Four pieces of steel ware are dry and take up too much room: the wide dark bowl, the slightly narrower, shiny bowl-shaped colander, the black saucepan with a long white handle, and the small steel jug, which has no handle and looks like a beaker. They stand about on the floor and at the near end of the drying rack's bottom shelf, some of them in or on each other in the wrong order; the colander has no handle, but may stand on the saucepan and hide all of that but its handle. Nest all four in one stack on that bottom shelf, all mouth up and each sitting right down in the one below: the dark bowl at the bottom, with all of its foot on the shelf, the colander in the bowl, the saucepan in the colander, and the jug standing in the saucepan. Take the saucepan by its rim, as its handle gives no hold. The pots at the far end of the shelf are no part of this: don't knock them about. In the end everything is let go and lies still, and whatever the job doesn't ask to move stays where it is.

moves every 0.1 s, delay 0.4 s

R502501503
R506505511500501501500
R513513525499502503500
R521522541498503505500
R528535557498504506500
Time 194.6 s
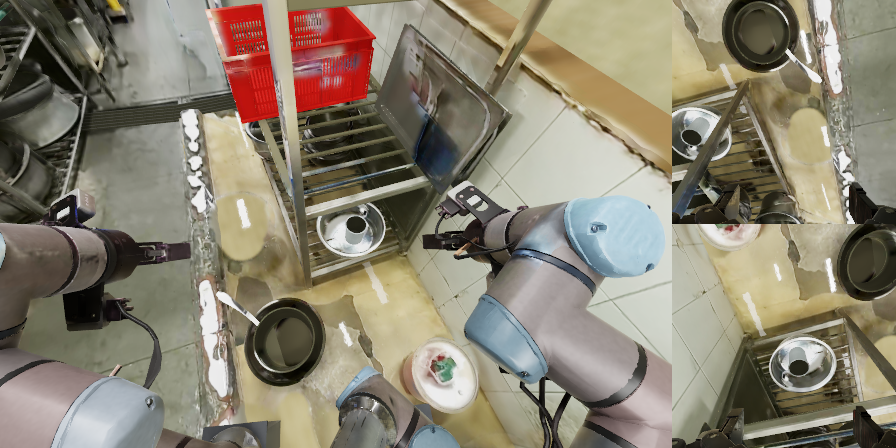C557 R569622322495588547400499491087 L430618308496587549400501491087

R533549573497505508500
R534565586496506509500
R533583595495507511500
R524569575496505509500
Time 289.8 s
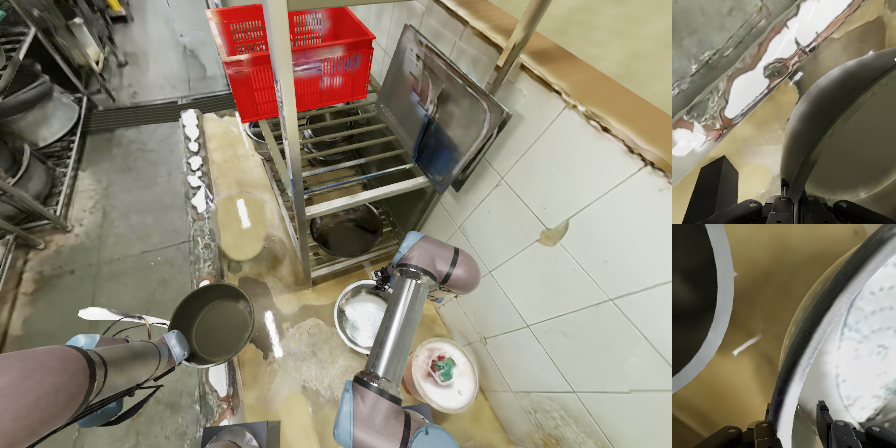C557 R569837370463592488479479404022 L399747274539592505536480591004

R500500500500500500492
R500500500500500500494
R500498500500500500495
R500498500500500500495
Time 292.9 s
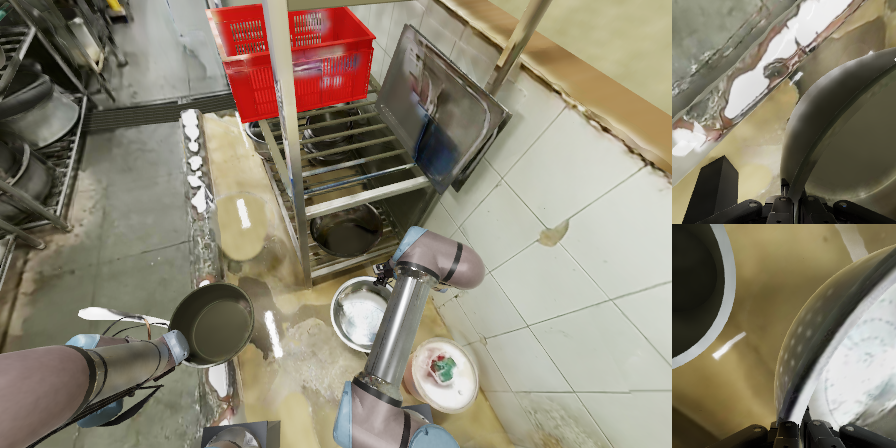C557 R569827370461589479480469407005 L399747274539592505536480591004

R501496501500502500495
R504482503500506500495
R509461506499513500495
R514437509498522499495
R519413509498530499495
R521392506497537499495
R522377500496543500495
R520367492496546501495
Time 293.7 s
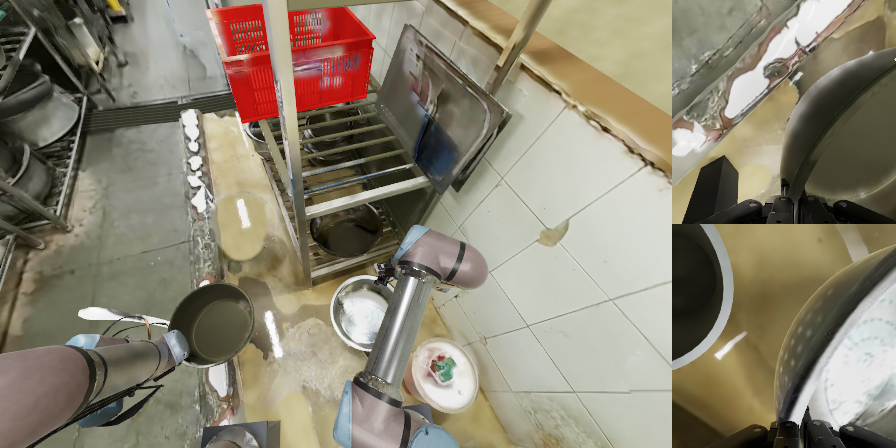C557 R570823371460589480475469408005 L399747274539592505536480591004

R514397491497537501495
R511396485496538502495
R507398479496538503495
R503396473496540504495
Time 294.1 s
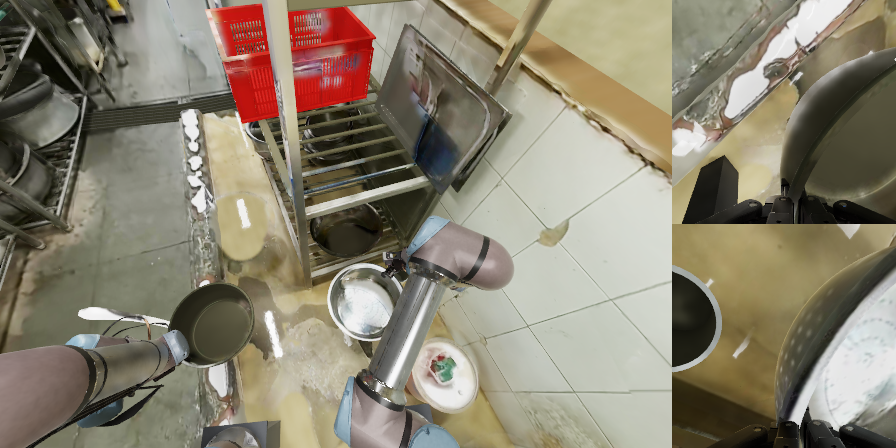C557 R575795372456589492446467423005 L399747274539592505536480591004

R500399469496540505495
R497409468496537505495
R495426471496531505495
R495446478497524504495
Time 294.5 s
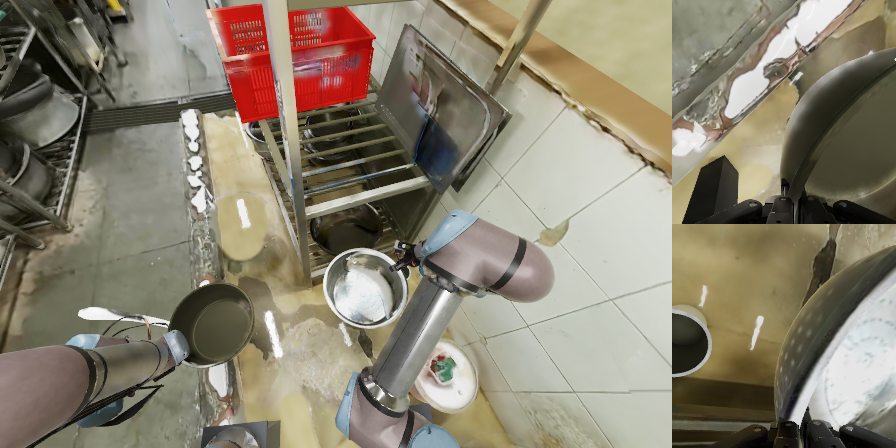C557 R578769368454589504425463445005 L399747274539592505536480591004

R496466485498515503495
R497481492499509502495
R498490496500505501495
R499495499
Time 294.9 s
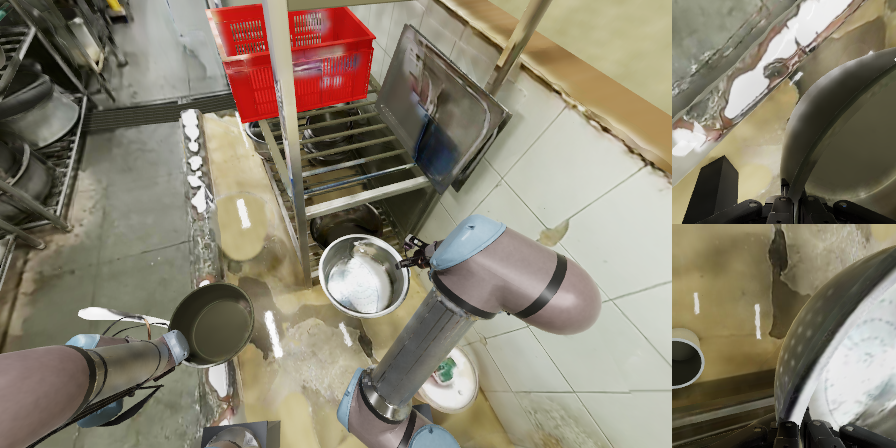C557 R578748361453587514414459470005 L399747274539592505536480591004

R499498500
hold
hold
hold
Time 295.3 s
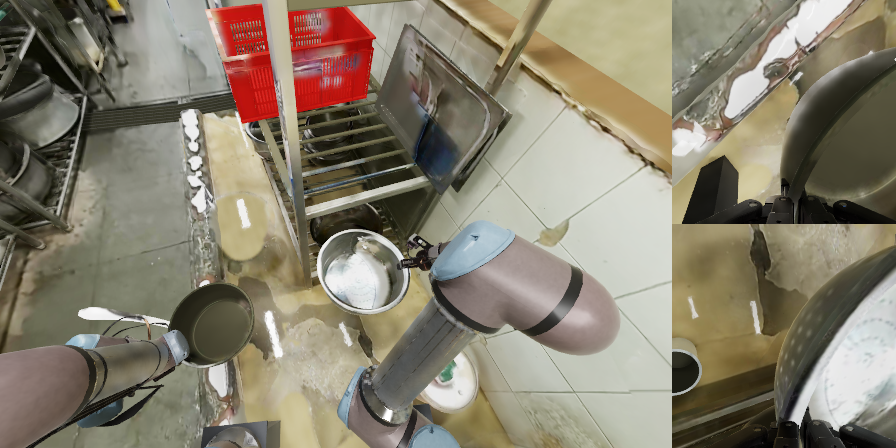C557 R577743359453587517413457477005 L399747274539592505536480591004

hold
R502501508
R505506528501504498495
R508513557503508496495
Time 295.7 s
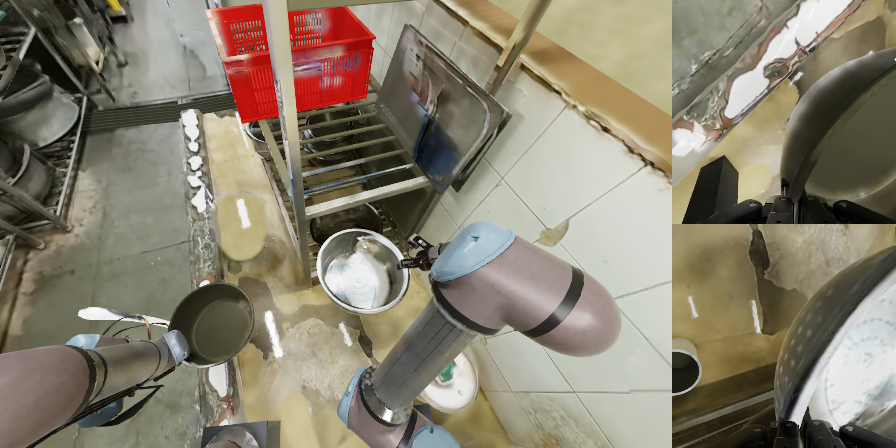C557 R577743359453587518412457477005 L399747274539592505536480591004

R508522588505513494495
R504528615507518494495
R496533633510521495495
R493526606508517496495
R484527607510517498495
R476526600510516500495
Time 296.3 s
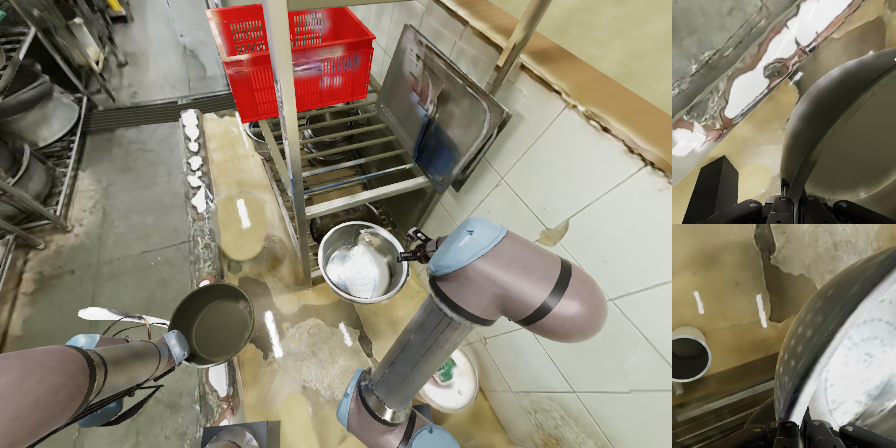C557 R579746374458588524409461483005 L399747274539592505536480591004

R472525593510515501495
R474520576509512502495
R480514551506508502495
R487509530504505501495
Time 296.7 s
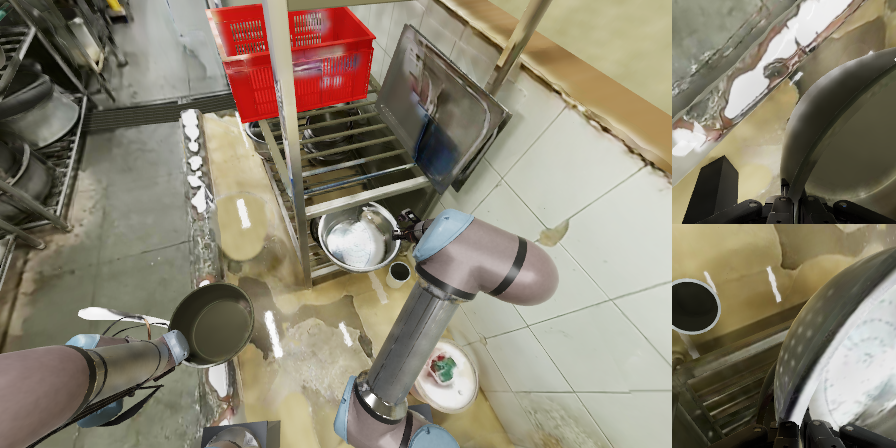C557 R577752399464587535407464493005 L399747274539592505536480591004

R493505516502503500495
R496503508
R498502504
R499502502
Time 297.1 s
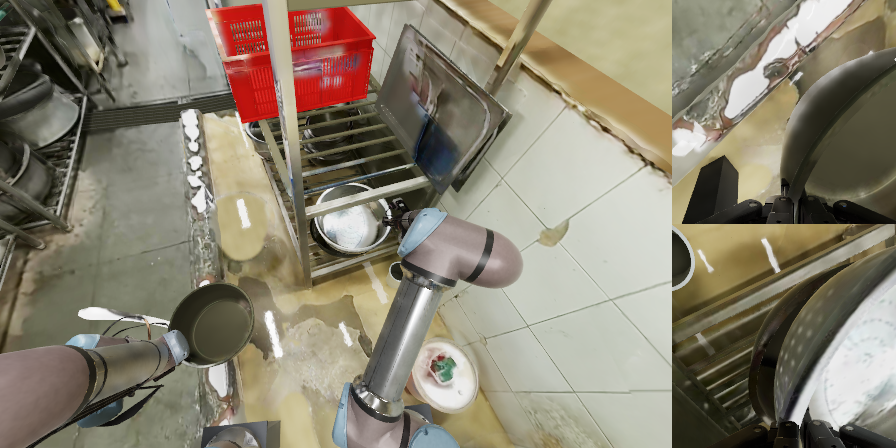C557 R571757418468583545407463501005 L399747274539592505536480591004

hold
hold
hold
hold
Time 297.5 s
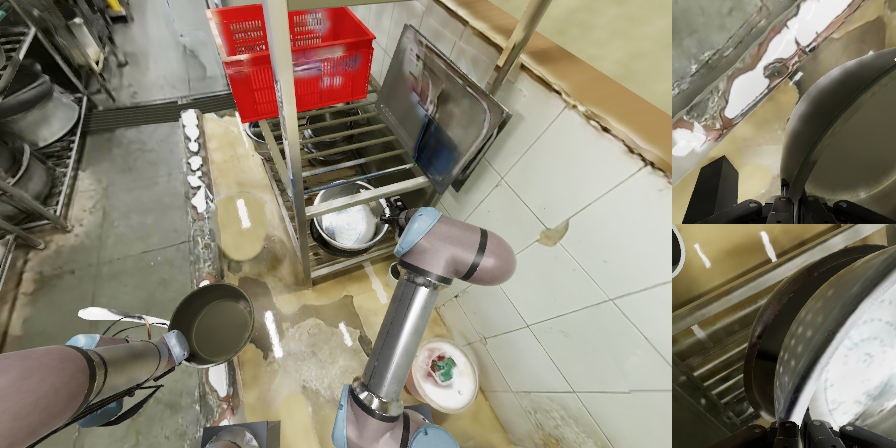C557 R570758420468583546407463502005 L399747274539592505536480591004

hold
hold
hold
R500505501
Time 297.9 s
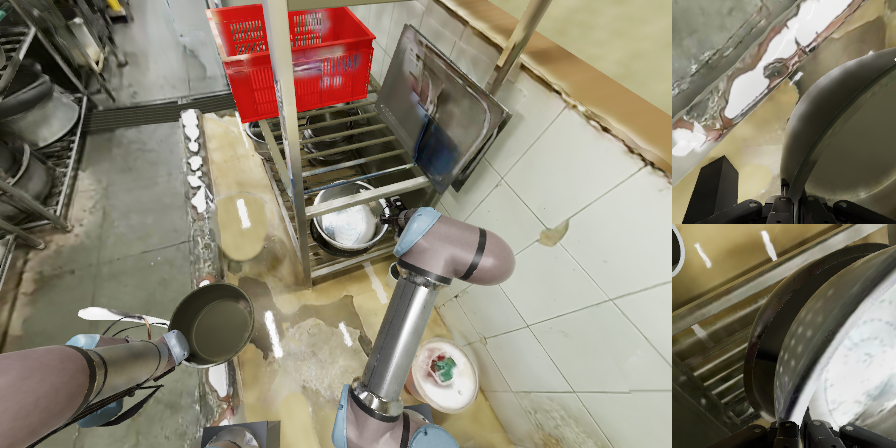C557 R569758420469583546407464502005 L399747274539592505536480591004

R499511502
R498517503499499500495
R498517503
R497518505
R497520505498499499495
R496521506497499499495
R497519506497499499495
R497519506496499499495
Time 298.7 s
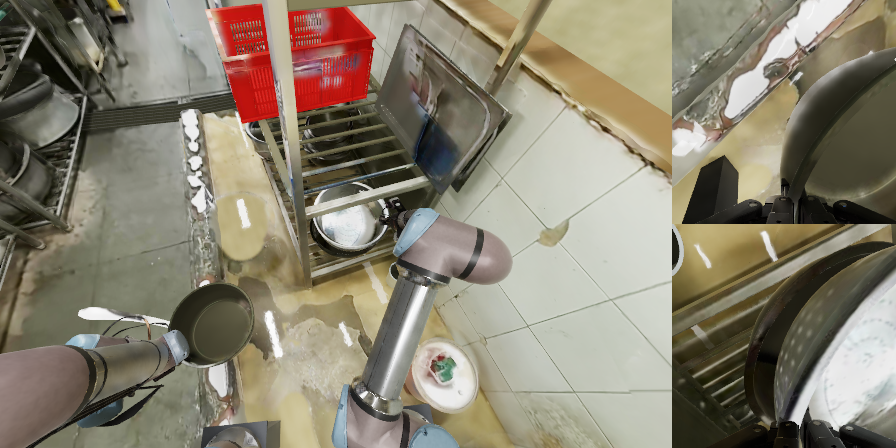C557 R569762421469583546407464502005 L399747274539592505536480591004

R497520507496499498495
R496521507496500498495
R496518507496500498495
R496519507496500498495
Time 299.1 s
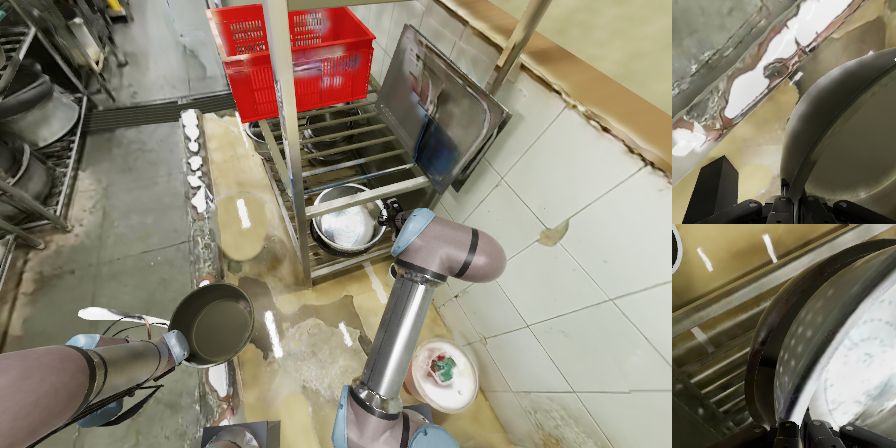C557 R568766422469584544407464502005 L399747274539592505536480591004

R496520507496500499495
R496521507496500499495
R497519506497500499495
R497520506497500499495
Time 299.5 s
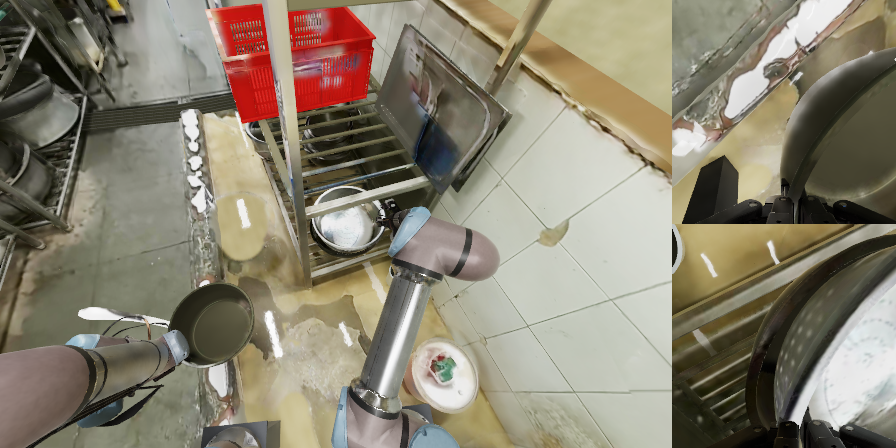C557 R568771424470586541406466503005 L399747274539592505536480591004

R498520505497500499495
R498522505497500499495
R498519504497500499495
R498520503
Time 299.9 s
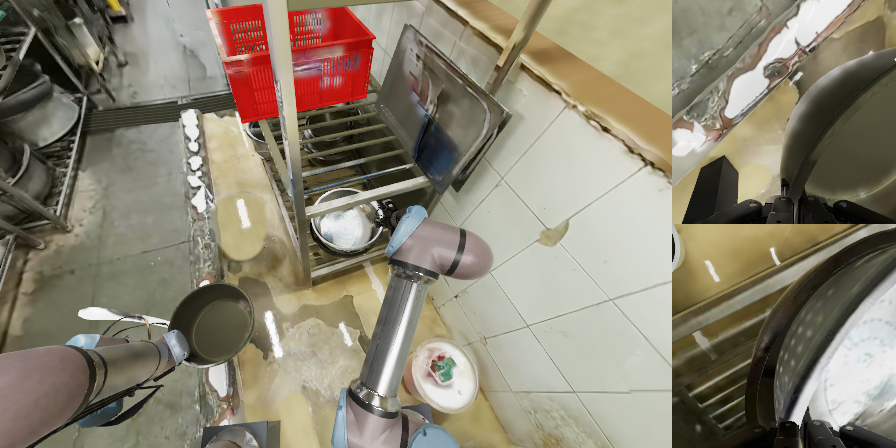C557 R567776426471588539406467504005 L399747274539592505536480591004

R498521502
R499523502
R499520501
R499516501
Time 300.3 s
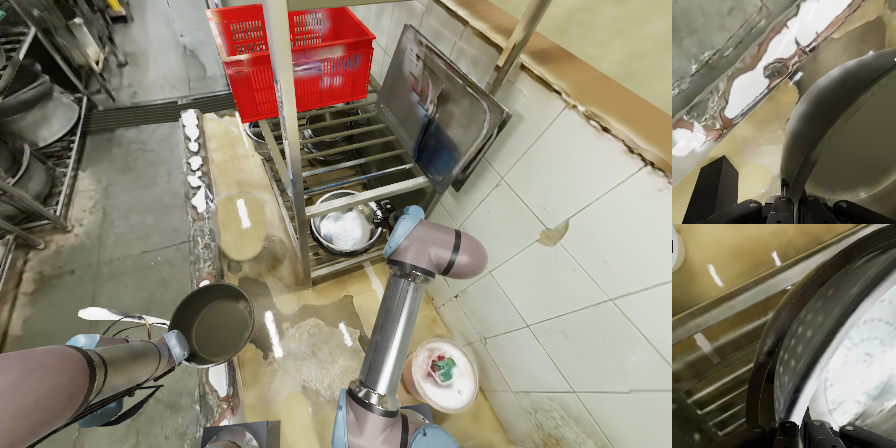C557 R566781427472589537405468504005 L399747274539592505536480591004

R499513500
R499510500
R500508500
R500507500
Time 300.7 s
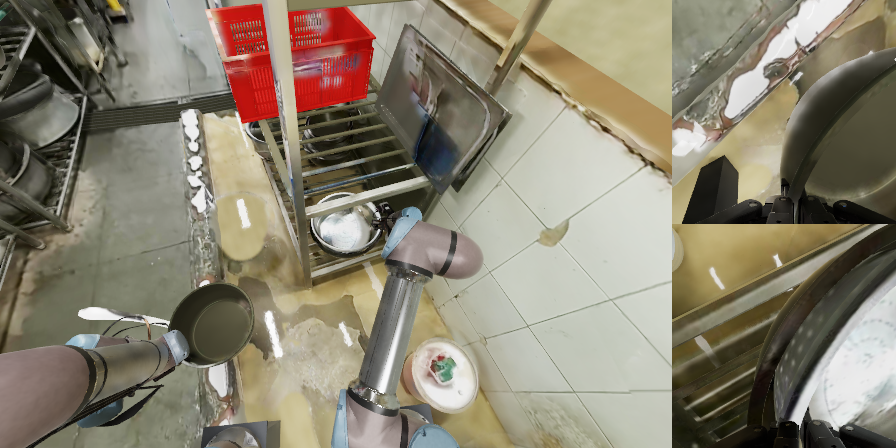C557 R566785428472589536405468504005 L399747274539592505536480591004

R500506500
R500505499499500500514
R500504499499500500514
R500502499499500500514
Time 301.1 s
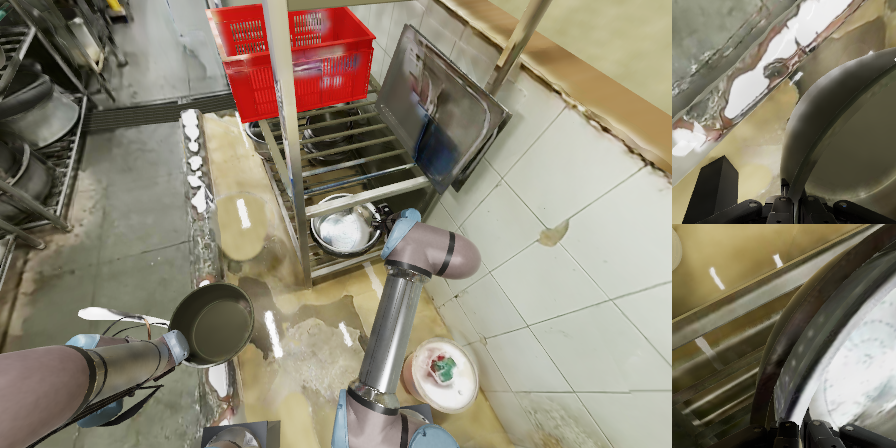C557 R566788428472589536405468504005 L399747274539592505536480591004

R499502499499500500514
R501496496499500500507
R503491494
R504485492
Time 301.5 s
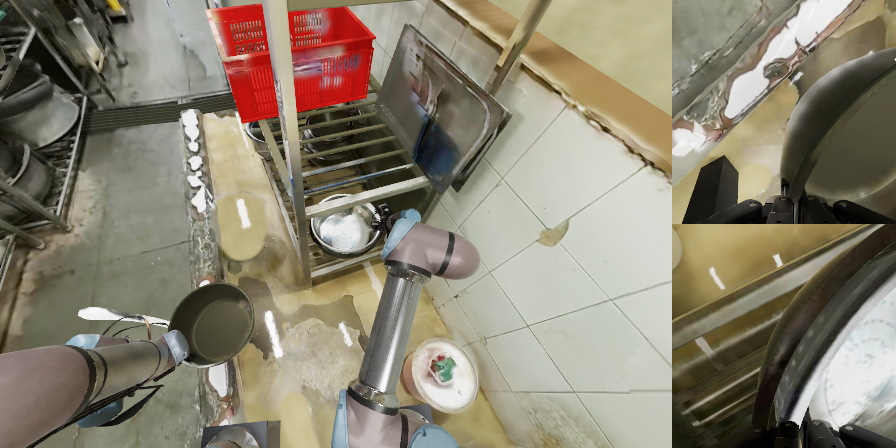C557 R566788428472589536405468504008 L399747274539592505536480591004

R507480492
R507478491
R507478490
R506483492
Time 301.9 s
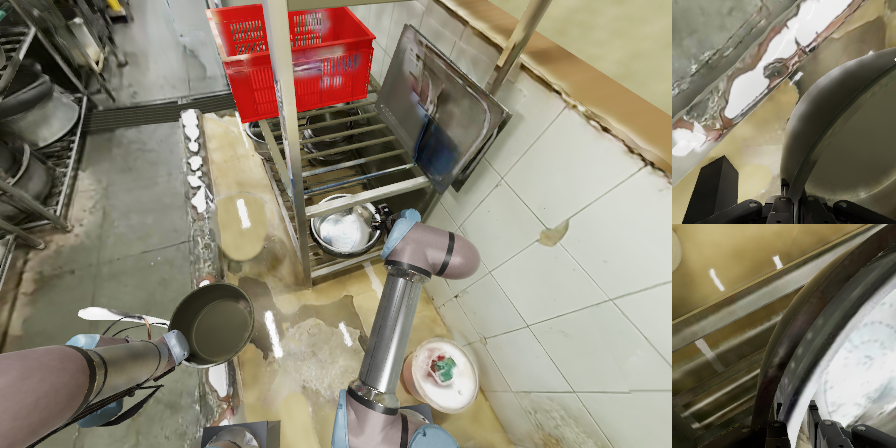C557 R566788427472589535405468505019 L399747274539592505536480591004

R506483492500500499540
R506482492500500499540
R506480491500500500540
R506484493500500500540
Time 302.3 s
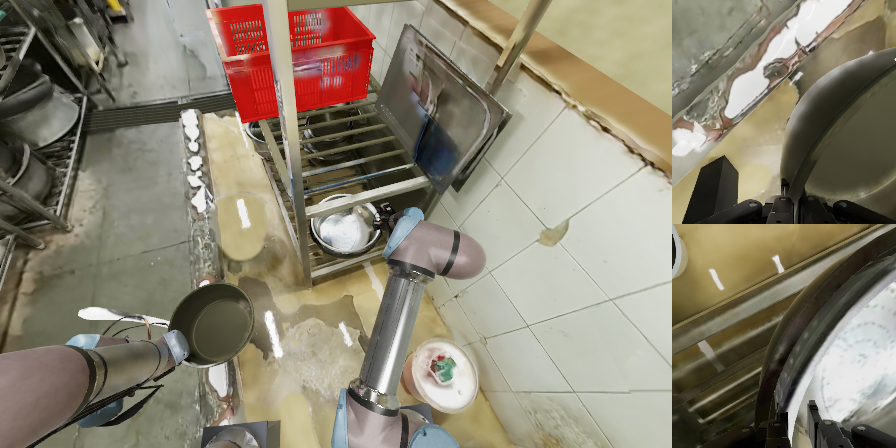C557 R568783425472589535405468505019 L399747274539592505536480591004

R504488495500500500531
R502493497500500500516
R501496498
R501498498
